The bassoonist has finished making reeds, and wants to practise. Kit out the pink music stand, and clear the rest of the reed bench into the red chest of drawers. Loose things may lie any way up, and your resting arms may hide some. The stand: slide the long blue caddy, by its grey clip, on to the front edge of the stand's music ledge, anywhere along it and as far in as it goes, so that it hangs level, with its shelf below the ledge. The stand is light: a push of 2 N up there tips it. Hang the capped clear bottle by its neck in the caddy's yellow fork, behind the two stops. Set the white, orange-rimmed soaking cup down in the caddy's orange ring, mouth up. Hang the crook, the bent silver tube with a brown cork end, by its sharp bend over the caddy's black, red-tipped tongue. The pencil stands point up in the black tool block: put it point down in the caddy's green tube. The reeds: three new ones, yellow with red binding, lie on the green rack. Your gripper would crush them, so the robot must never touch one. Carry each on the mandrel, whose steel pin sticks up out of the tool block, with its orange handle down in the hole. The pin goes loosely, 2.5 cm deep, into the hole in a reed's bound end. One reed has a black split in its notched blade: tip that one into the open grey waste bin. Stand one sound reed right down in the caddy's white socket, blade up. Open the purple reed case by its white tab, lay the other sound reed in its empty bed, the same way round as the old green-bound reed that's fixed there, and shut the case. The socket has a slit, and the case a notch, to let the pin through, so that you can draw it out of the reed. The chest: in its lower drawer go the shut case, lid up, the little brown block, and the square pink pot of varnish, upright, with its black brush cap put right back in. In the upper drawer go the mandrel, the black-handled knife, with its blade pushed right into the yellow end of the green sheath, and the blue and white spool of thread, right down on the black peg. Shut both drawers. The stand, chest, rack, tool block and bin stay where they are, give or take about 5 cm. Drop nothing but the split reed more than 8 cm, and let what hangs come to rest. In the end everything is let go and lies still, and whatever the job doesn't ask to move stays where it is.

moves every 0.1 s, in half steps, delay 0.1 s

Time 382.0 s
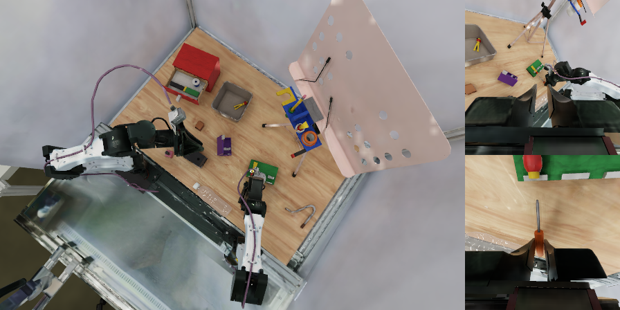C581 R517764240495597523595512470018 L477688287595529514529440426021

R510482524506496495490
R509482517506496495490
R508482515506496495490
R508484515506496495490
R506484514506496495490
R506482514506496495490
R506484514506496495490
R507484512504496495490
R507484512503496497490
R507484512503496497490
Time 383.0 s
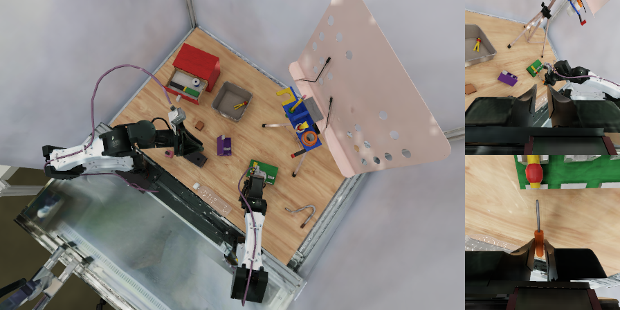C581 R518764242495597524595512470018 L477688287595529514529440426021

R507484512503496497490
R507482512504496495490
R507482512504496495490
R505486510
R505490504
R505492504
R503492503
R505492504
R505492504
R505490504
R505490504
R505492504
R503492503
R505492504
R505490506503500497490
R506490508
R506490508
R506490508
R506490508
R506490508
R506490508
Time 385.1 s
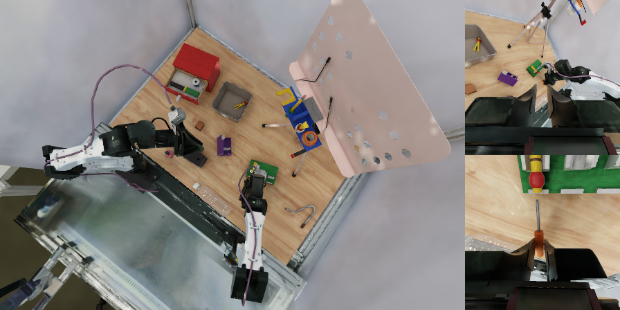C581 R518763243495596526595513471018 L477688287595529514529440426021

R505492506
R504496501
hold
hold
hold
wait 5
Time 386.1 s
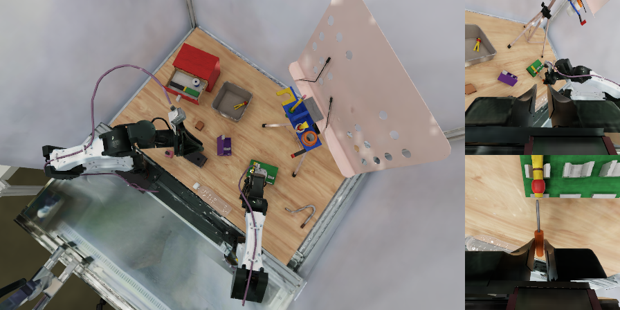C581 R518762244495596527595513472018 L477688287595529514529440426021

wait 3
R502500501
R503500505
R504500507
R504502509
R504504509
R504504509
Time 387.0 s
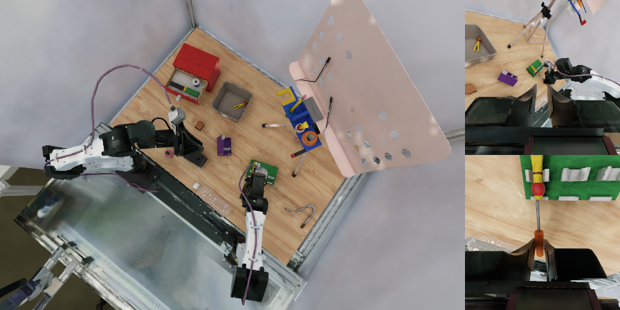C581 R519761245496596527595512472018 L477688287595529514529440426021

R505502512
R506502516
R506502516
R505504518
R505504518
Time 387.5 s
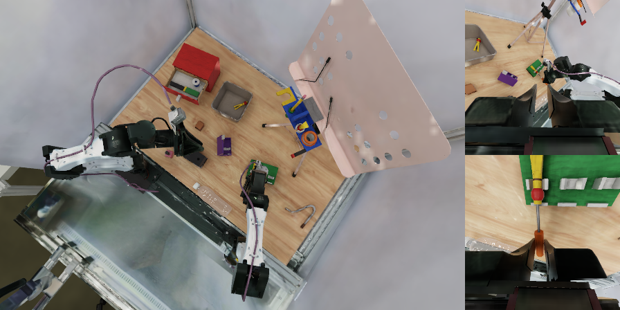C581 R520761248496596526595512471018 L477688287595529514529440426021

R503502518
R505502520
R505502520
R505502520
R504504516
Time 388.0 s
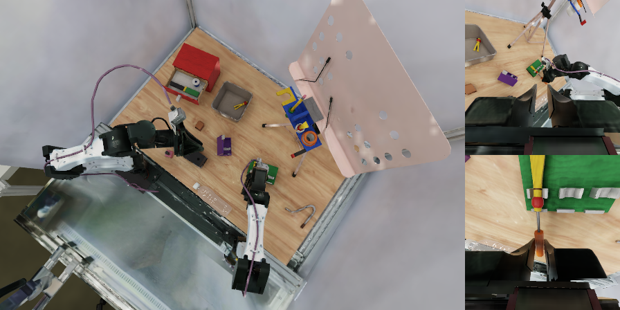C581 R520761250496596526595512471018 L477688287595529514529440426021

R503502511
R502502509
R502502509
R500502508
R500502508
R500502508
R500502508
R500502508
R500502508
R500502508
R500502506
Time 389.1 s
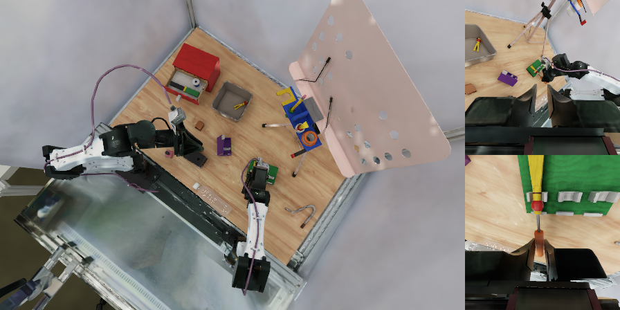C581 R521761251496596526595512471018 L477688287595529514529440426021

R500500506
hold
hold
R499492502511500497490
R498486499521500494490
R499478498530500490490
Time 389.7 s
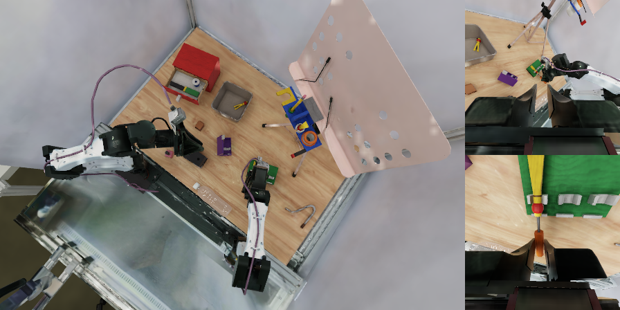C581 R521761252496596528595512471018 L477688287595529514529440426021

R497474489537500488490
R498478487539502487490
R495484488539502487490
R492488491537502488490
R493488496534502489490
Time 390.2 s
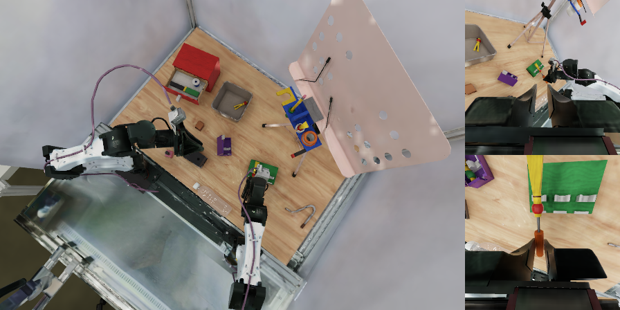C581 R522755251504586551596511475018 L477688287595529514529440426021

R496494501523502492490
R496502501514502496490
R496510501
R495514496
R493516494
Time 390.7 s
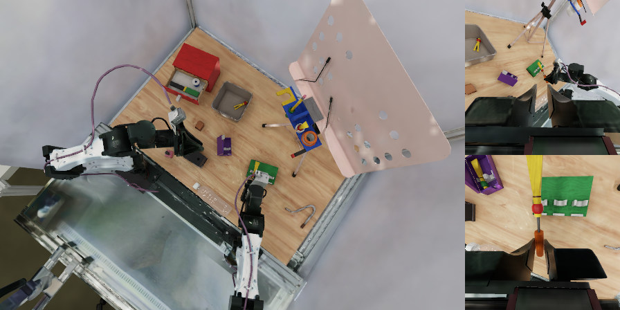C581 R522753251507580560597510476018 L477688287595529514529440426021

R493514494
R493514494
R493516494
R493514494
R493514494
R494516492
R493516494
R493516494
R493514494
R494516492
R494516492
R494516492
R494516492
R494516492
R493512494
R494502498
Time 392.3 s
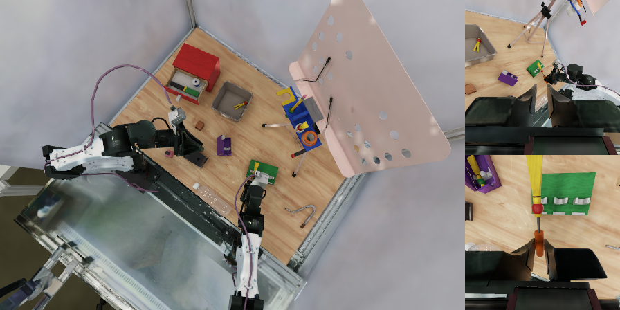C581 R521755251507580559596510476018 L477688287595529514529440426021

R497496503
R499496502
hold
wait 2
R481504523495494503490
R461508547487486502490
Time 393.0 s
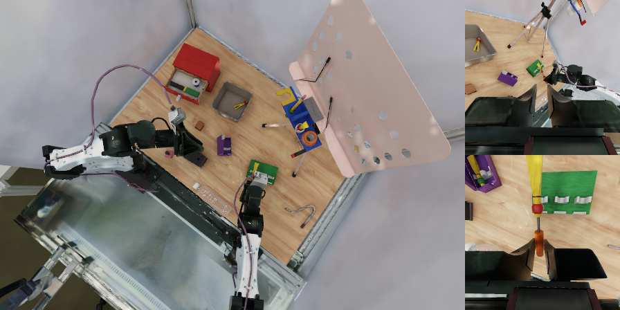C581 R521755251507580560596510475018 L477688287595529514529440426021

R447510566482480503490
R444498584484478504490
R449488587489480503490
R447486587491480504490
R445494580486478504490
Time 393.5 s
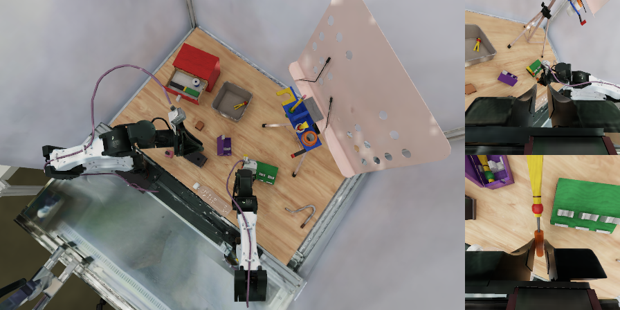C581 R511759261499587549599509487018 L477688287595529514529440426021

R442502569482476505490
R443504560479476506490
R446502551479476506490
R454502537480478505490
R464508523482480505490
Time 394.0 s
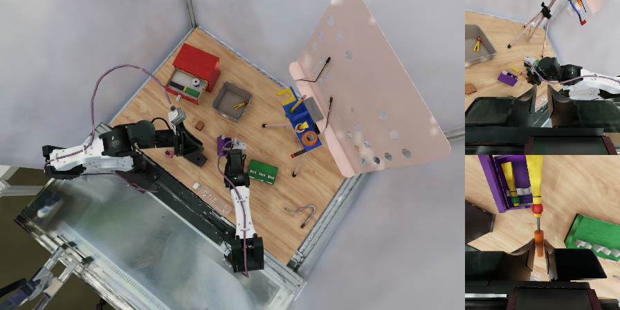C581 R501760277493591541600509497018 L477688287595529514529440426021

R471514512484482504490
R477518508484484504490
R480512505488486505490
R484510504491490504490
R488508499494492505490
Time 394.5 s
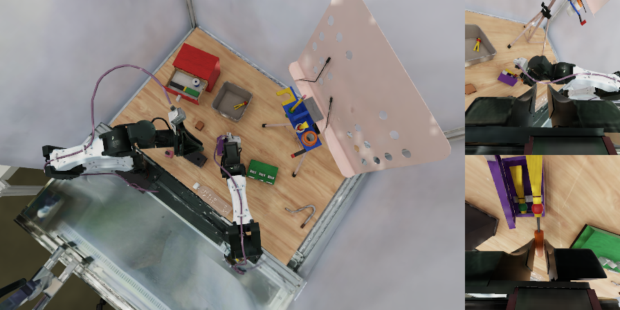C581 R498764280491593536600509501018 L477688287595529514529440426021

R490510499495492503490
R490516499495492503490
R490522499495492503490
R490520499495492503490
R491518495495492503490
R492514493495492503490
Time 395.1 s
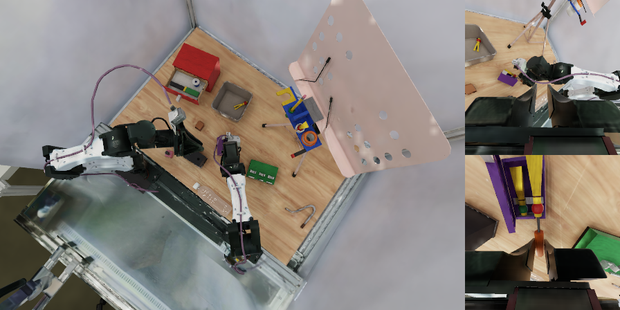C581 R498765281490593536600510502018 L477688287595529514529440426021

R492514491494492505490
R493514490493492504490
R493514490493492504490
R493514490493492502490
R493514490493492502490
R493514490493492502490
R493514490493492502490
R493514488493492502490
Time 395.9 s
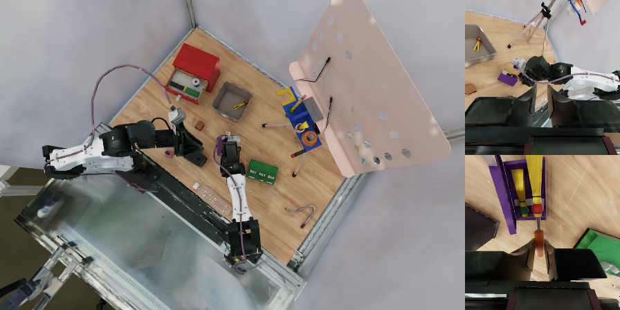C581 R498765281490593537599510502018 L477688287595529514529440426021

R495514488493494502490
R496510491493496502490
R496506493495496503490
R496506493495498503490
R498504493
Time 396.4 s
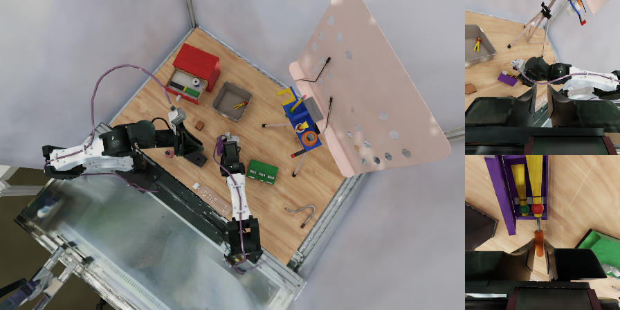C581 R497766281489593535599510504018 L477688287595529514529440426021

R498504493
R498504493
R498504493
R498504493
R498502493
R500502494
R500502494
R500502494
R502502494
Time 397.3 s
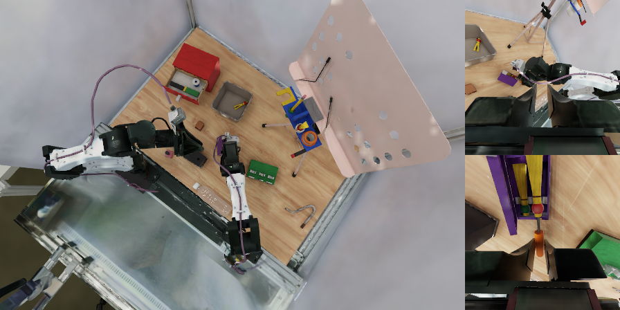C581 R497767281488593535599511505018 L477688287595529514529440426021

R502502494
R500506492
R501510490494498498490
R501514490494498500490
R501516490492498500490
R500514492494498500490
R502508492
R502504494
R502502494
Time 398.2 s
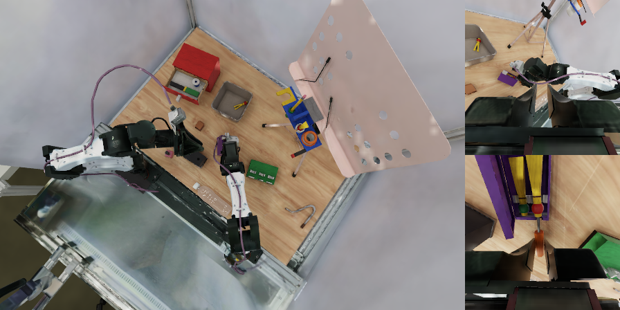C581 R497769280488594532599511505018 L477688287595529514529440426021

R502502494
R502502494
R502502494
R502502494
R502502494
R504500495
R504502495
R504502495
R503500497
R503500497
R503500497
hold
R503500497
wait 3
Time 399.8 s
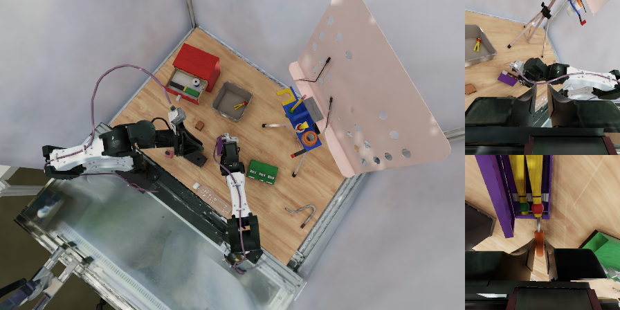C581 R497769279487594531599512506018 L477688287595529514529440426021

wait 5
R499502502
R501506502498500499490
R502510501
R501512502496500499490
R501512502
R501510504496500499490
R500506506
R500500506
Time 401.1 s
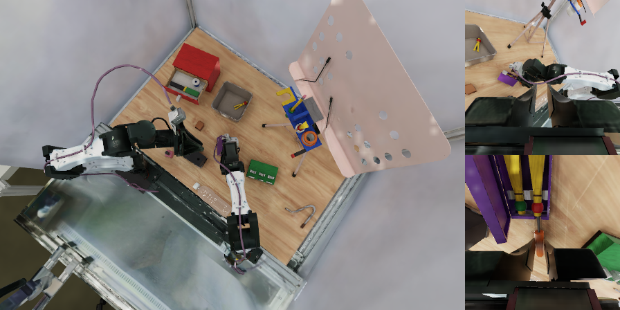C581 R497771278488595529599511505018 L477688287595529514529440426021

R500498508
R500498508
R500498508
R500498508
R500498508
R500498508
R500498508
R500498506
